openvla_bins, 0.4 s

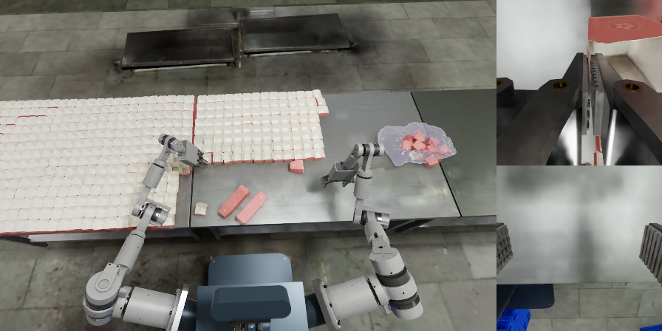R 408 95 1203, 2 47 88, 100 -4 0, 81. L -226 -13 1306, 35 28 89, -1 -95 31, 2. Camera 1256, -1 -43 -90

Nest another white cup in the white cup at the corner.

128 128 128 128 128 128 255 132 151 116 128 131 134 11
